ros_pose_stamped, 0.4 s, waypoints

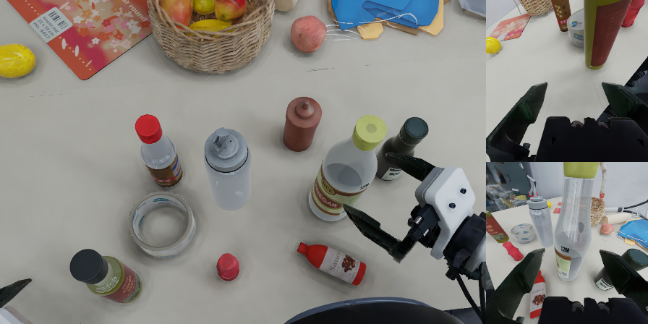R 264 -116 141, 73 62 -28, 65 -76 0, 82. L 178 292 54, 65 -48 -59, -70 -68 -22, 82. Camera 99 58 668, 37 -4 -93, -12 -99 0
right_pose: {position: {x: 0.2635, y: -0.1163, z: 0.1407}, orientation: {x: -0.752, y: -0.276, z: -0.561, w: 0.209}}
right_gripper: {position: 0.0818}
left_pose: {position: {x: 0.1784, y: 0.2921, z: 0.0542}, orientation: {x: 0.800, y: -0.392, z: 0.447, w: 0.081}}
left_gripper: {position: 0.0818}

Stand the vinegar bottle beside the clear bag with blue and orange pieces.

right_pose: {position: {x: 0.2910, y: -0.0936, z: 0.1234}, orientation: {x: -0.759, y: -0.277, z: -0.552, w: 0.206}}
